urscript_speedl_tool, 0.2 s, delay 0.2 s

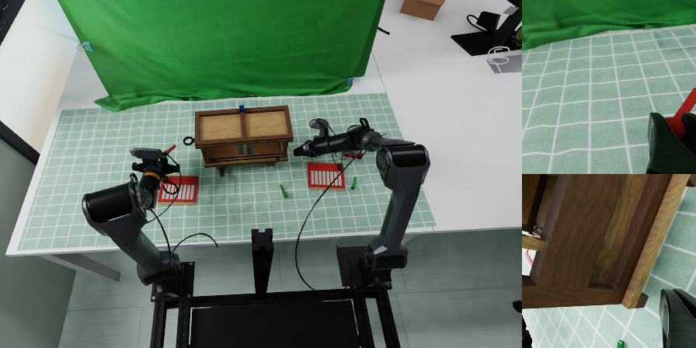R 135 883 571, -79 60 13, 59 69 42, 0. L -330 852 538, -4 41 91, 100 8 0, 15. Camera 951, 1 88 48, 100 -1 0

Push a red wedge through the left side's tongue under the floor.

speedl(in_tool([-0.001, 0.000, -0.004, 0.01, 0.01, 0.01]), a=5) # right
rq_move(255) # right
speedl(in_tool([-0.017, 0.030, 0.100, -0.70, -0.20, 0.25]), a=5) # left
rq_move(255) # left
